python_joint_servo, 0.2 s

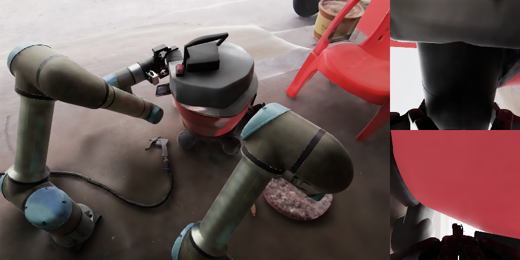R joints 69 -50 115 -203 -29 52, 693 -177 139, 65 69 -31, 22 23 95, 0. L joints 78 -53 108 -237 -111 -92, 717 186 300, 84 -55 1, -1 -4 -100, 74. Camera -73 -208 975, 55 21 -81, 36 -93 0
right.servo_j([1.199, -0.879, 2.004, -3.541, -0.501, 0.914])
right.gripper.move(0.000)
left.servo_j([1.363, -0.922, 1.888, -4.129, -1.943, -1.608])
left.gripper.move(0.074)

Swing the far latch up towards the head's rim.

right.servo_j([1.198, -0.889, 2.009, -3.535, -0.500, 0.913])
left.gripper.move(0.033)
